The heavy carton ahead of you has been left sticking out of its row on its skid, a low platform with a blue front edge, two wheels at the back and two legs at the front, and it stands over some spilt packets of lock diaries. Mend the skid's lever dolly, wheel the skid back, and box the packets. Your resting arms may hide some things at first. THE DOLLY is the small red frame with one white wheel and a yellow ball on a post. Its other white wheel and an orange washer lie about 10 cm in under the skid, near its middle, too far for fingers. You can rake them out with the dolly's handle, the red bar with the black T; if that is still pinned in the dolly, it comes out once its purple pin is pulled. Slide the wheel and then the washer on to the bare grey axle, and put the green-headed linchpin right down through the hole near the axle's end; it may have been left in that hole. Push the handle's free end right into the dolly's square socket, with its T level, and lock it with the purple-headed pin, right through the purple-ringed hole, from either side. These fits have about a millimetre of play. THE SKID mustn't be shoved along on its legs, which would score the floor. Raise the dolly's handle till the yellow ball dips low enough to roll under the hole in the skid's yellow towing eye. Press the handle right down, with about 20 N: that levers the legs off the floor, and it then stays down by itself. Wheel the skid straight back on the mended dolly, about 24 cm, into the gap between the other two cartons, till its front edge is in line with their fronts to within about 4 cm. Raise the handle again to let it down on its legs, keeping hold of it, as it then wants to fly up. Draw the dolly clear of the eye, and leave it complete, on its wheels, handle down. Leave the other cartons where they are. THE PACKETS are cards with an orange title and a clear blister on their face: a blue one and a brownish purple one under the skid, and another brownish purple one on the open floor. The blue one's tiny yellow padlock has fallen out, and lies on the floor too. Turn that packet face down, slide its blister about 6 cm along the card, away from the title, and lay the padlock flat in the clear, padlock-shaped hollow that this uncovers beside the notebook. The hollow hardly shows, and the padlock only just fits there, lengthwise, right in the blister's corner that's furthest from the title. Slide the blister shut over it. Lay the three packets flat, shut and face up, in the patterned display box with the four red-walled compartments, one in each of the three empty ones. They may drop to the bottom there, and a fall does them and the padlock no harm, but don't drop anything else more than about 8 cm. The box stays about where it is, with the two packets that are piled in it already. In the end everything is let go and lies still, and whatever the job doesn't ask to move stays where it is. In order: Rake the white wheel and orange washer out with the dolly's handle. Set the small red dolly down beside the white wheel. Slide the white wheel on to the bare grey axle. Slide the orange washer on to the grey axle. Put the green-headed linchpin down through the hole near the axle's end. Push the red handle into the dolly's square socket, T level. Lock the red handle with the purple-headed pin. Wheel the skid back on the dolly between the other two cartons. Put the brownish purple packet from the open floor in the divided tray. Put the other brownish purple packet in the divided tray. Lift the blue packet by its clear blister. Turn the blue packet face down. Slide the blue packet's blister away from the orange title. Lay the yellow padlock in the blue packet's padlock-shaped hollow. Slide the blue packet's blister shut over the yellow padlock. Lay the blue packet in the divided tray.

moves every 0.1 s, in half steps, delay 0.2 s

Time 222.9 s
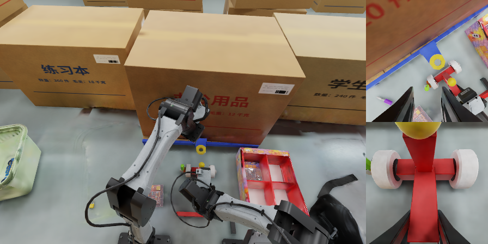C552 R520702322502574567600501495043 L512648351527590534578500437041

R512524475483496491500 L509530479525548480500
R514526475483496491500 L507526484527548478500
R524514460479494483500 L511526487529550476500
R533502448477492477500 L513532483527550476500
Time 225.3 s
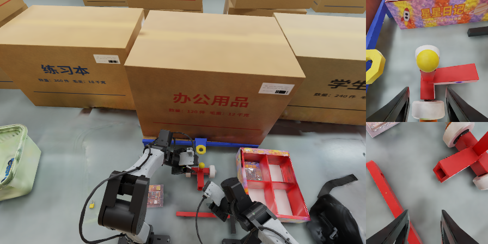C552 R529697300455582534551493585041 L514688334578563503493514401046

R493512454494444500500
R493506458494450502500
R494500464496454504500
R496498468494456504500
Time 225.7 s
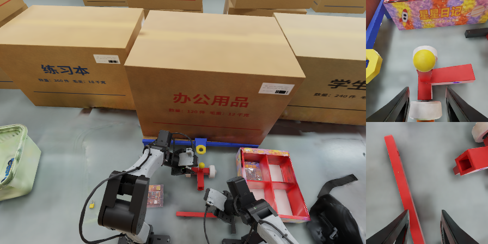C552 R531700295452585520529494595041 L514688333578562502493513401046

R492496472494464506500
R494500472490468505500
R498502472490470505500
R498500476490476505500
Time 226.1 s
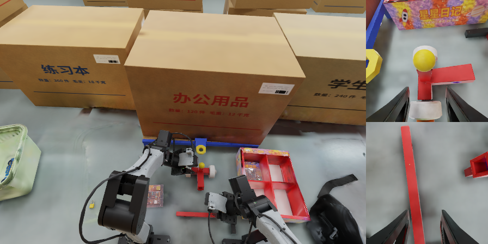C552 R532700293451586513516495599041 L514688333578562502493513401046

R495498478490482507500
R491494481493486508500
R489494483493490508500
R489494485493492508500
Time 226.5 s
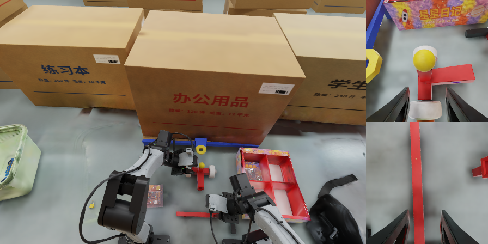C552 R533701292451587507508496600041 L514688333578562502493513401046

R489494485493494508500
R491496487494494506500
R493498490496496504500
R498498494
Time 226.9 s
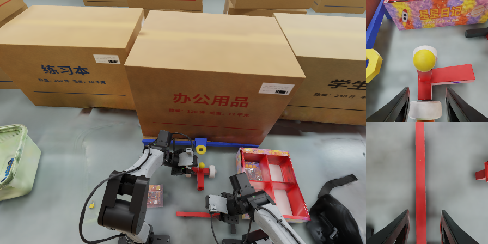C552 R532701291449586504505498600041 L514688333578562502493513401046

hold
hold
hold
hold
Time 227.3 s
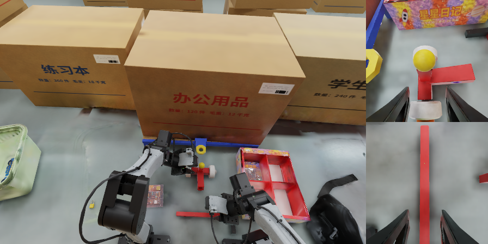C552 R531700290448585502504499600041 L514688333578562502493513401046

R499510508504502502500 L513502513504496500500
R497518516508502501500 L526504524508490499500
R499534512506502502500 L535512520508492499500
R500544502 L539520510504496502500
R502546496 L534522506
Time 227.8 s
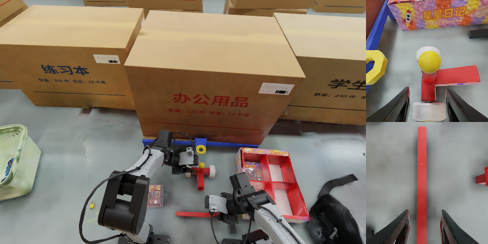C552 R531701292447585505504497600041 L516689335579562505495515401046

R502532498 L525520508
R500528500500500500500 L518526505
R502526498 L514528503496498504500
R502528494 L516530501
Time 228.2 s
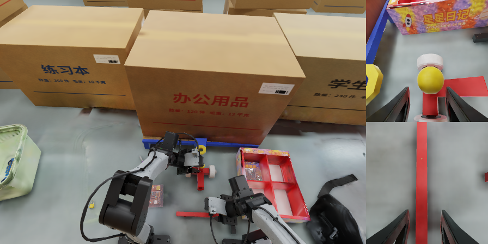C552 R531706291447585504504497600041 L520689335579561507495517402046

R503530490498500500500 L516532499
R501528492 L518530499
R501526492498500498500 L516528499496500502500
R501520492 L512524501
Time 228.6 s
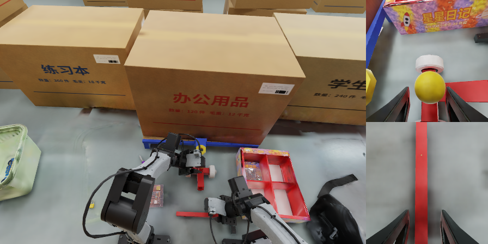C552 R531709291448585503504499600041 L522692335579562506494517402046

R502516494 L508520501
R504514494 L506516502
R503514492 L506514502
R503514490 L506514502
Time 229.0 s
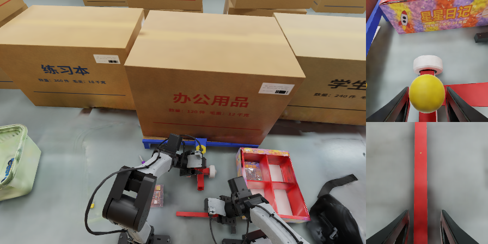C552 R531710291448585503504499600041 L523693335579562505493516402046

R501514490 L506514500
R501512492 L504514500
R502506498 L502510502
L500506500
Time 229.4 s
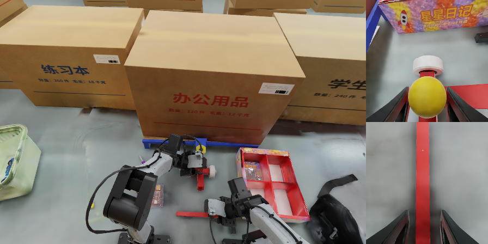C552 R532711290448585503504500600041 L523694334578562504493515401046

hold
hold
hold
hold
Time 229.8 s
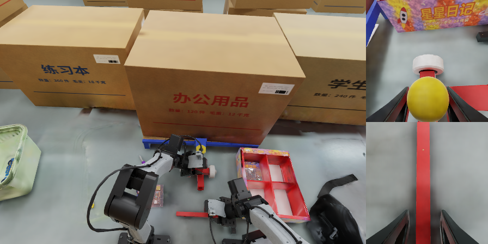C552 R531711290448585503504499600041 L523695335578562505494515401046

hold
R502502498498500500460 L500500500500500500460
R500500498500500500460 L500500500500500500460
R500500500500500500483 L500500500500500500474
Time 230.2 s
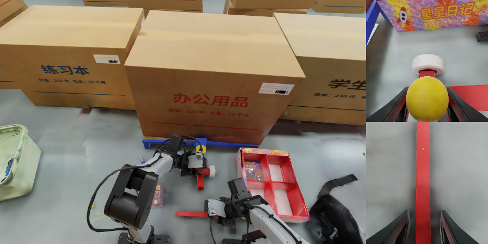C552 R532712290448585503504499600030 L523695335578563505494515401036

R500500500500500500486 L500498500502500500481
R500500500500500500486 L500498500502500500481
R500500500500500500485 L500498500502500500481
R507490480486508497490
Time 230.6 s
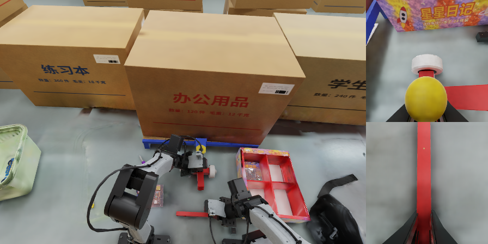C552 R532712290448586503504500600016 L523695335578563505494514401019

R516480461471516492490
R512450467473528492490
R505424484481536491490
R498424498492532495490
R496424496492540495490
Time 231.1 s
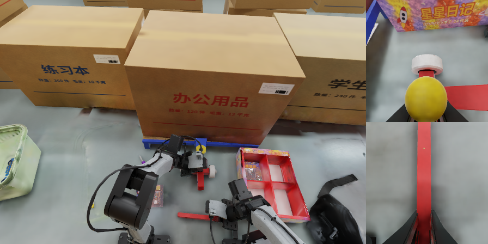C552 R533707287451587501514506599016 L523695335578562505495514401019

R496424494492546493490
R496436498494540494490
R496426502498544496490
R496422502498550494490
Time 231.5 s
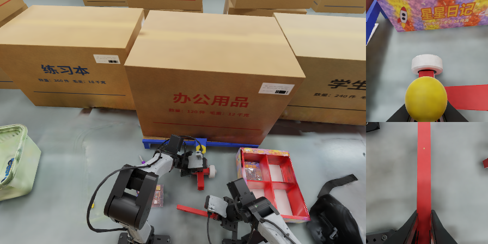C552 R531695286453588507528507596016 L523695335578562505495514401019

R496432504498540496490
R496424506500548498490
R498420506500556496490
R490412501500558498490
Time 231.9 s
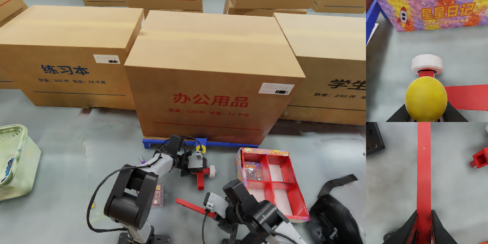C552 R530686285458589514545507589016 L523695334578562505495514401019

R488410507502564500490
R495432508500568498490
R494446506498570498490
R492460506500570500490
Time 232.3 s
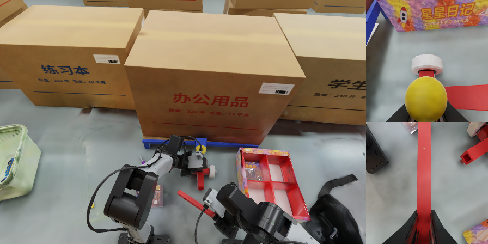C552 R527674282463591521562507578016 L523695334578562505495514401019

R489466509500570502490
R487478509502570504490
R483488509502570506490
R480504507502568506490
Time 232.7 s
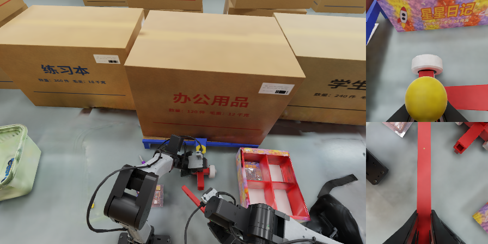C552 R525672280474593525580507559016 L523695334578562505495514401019

R476512506503566508490
R476526506502566506490
R474538502502564506490
R482528507505548508490
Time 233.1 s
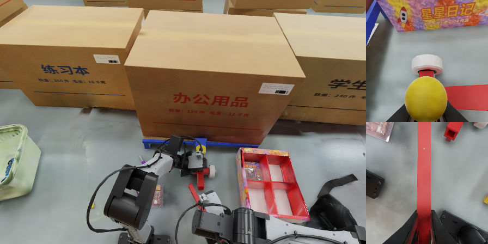C552 R523676278484595528593505538016 L523695334578562505495514401019

R482526507506542508490
R483522509506536506490
R482528505506532502490
R487518509506524502490
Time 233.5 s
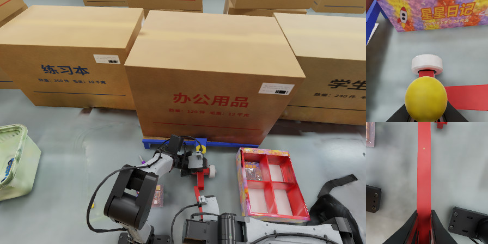C552 R520683276492596528599505514016 L523695334578562505495514401019

R489512509506520504490
R489510509508516501490
R491514509508514499490
R493514508508512497490
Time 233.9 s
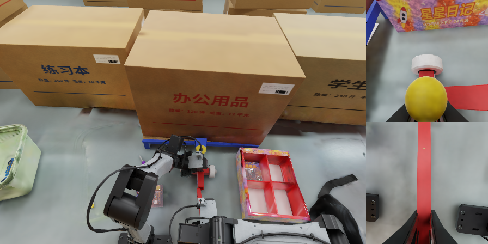C552 R519687275496596528600503503016 L523695334578562505495515401019

R495512510506512500490
R495510508506510500490
R495510508506508498490
R495506508506506498490
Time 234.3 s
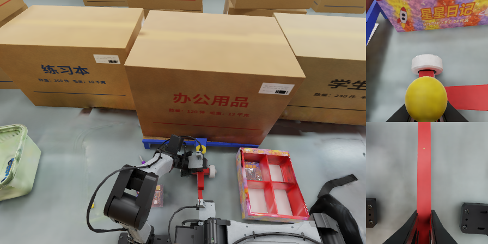C552 R519690274499596528600501498016 L524695334578562505495515401019

R495500508506504500490
R497496508506502502490
R497496508506500502490
R499496508506500502490
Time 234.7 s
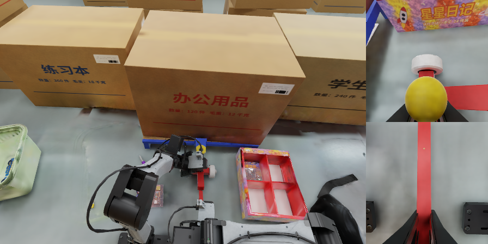C552 R519691274501596527600500495016 L524695334578562505495515401019

R499496508506500500490
R499496508506500500490
R499496508506500500490
R498496506
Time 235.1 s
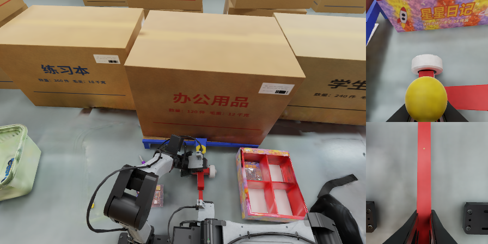C552 R518691274501596528600501495016 L524695334578562505495515401019

R500496504
hold
hold
hold
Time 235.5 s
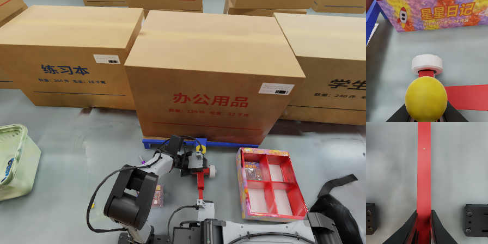C552 R518691275501595530600501495016 L524695334578562505494515401019

hold
R498498504
R498500506502496500490
R499502510
R501504514
R503506516
R507508518502500500490
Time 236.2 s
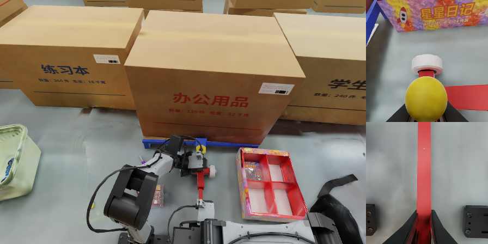C552 R518691276501595531600501496016 L524695334578562505494515401019

R509508511
R506506508
R504504506
R504502506
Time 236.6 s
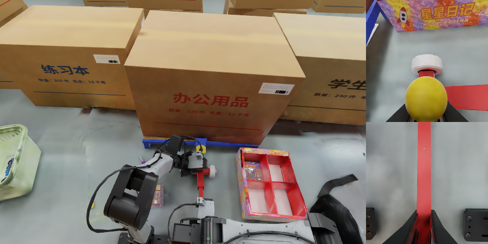C552 R519692277501595531600500495016 L524695334578562505494515401019

R502502506
R502502506
R502502504
hold
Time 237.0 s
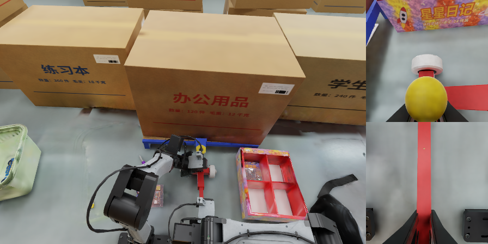C552 R519692278501595531600500496016 L524695334578562505494515401019

hold
hold
hold
R496500504502498502490
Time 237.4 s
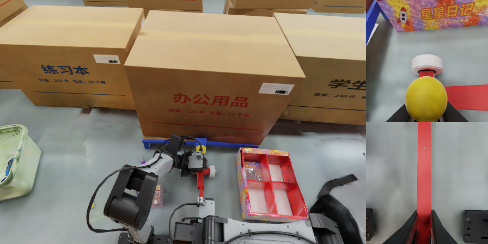C552 R519692278501595531600500496016 L524695334578562505494515401019

R491502509504496504490
R493506514506496504490
R493508520506494502490
R494508526508494501490
R494508526508494501490
R494508524508494501490
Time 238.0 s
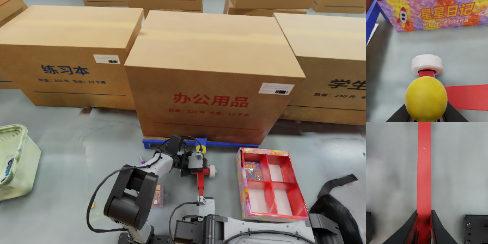C552 R520693280500594533600501497016 L524695334578562505494515401019

R494508524508494503490
R494506524506494504490
R494504524504494502490
R494506530
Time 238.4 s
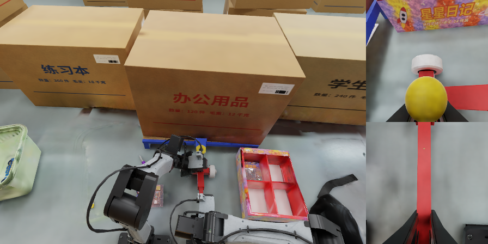C552 R520695283500594535600500499016 L523695334578562505494515401019

R492508533
R492508535
R492508535506498500490
R492510537506498500490 L500504496
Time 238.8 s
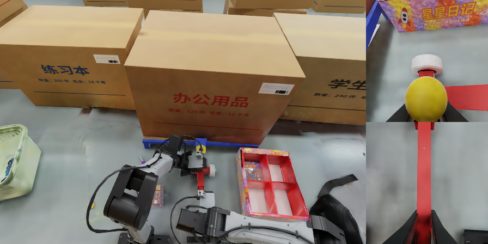C552 R521695286500594534600501500016 L523695335578562506494516401019

R492510539506498500490 L502504494
R494512538508500499490 L502504494
R496512538508502499490 L501504492
R496510532508502499490 L501504490
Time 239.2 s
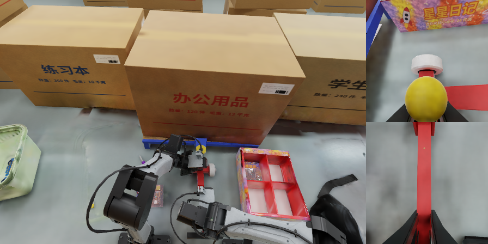C552 R521696289499594534600501500016 L523694336578562507495517402019

R498510526506504500490 L501504490
R499508520506506500490 L501504488494502500490
R501508516504506498490 L501504488494504500490
R501508512500504496490 L501504488494502500490
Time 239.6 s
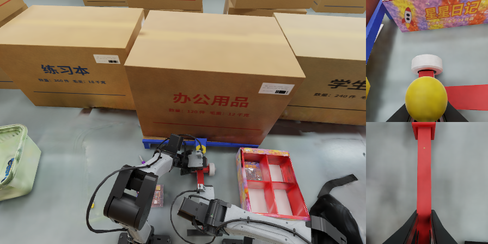C552 R521696291499594534600501500016 L523694336578563508496518402019

R501506512498506496490 L501504490494502500490
R501502512496506496490 L501504490494502500490
R501500510494506496490 L501504490494502500490
R499496508492506499490 L501504490
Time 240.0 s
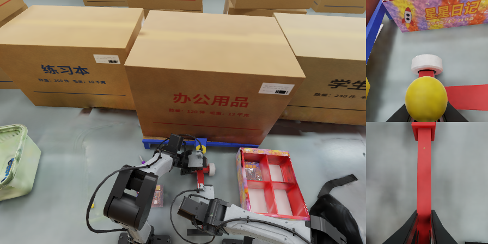C552 R521697292499594534600501500016 L523694336578563508495518402019

R496492506494506498490 L502504494
R496490506496506498490 L502502496
R496492504498506498490
R496492506
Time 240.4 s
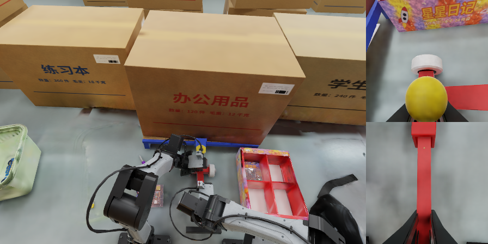C552 R520696293499595531600502498016 L523695335577563505494516401019

R498494506 L502500504
R498494506 L502500504
R498494506 L502500504
R498494506 L502500504
R498494506 L502500504
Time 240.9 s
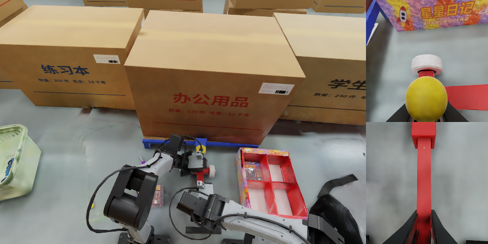C552 R520696293499595530600501498016 L523695334577563505494515401019

R498494506 L500500504
R498494506 L500498506
R498494504 L500500504
R498496504
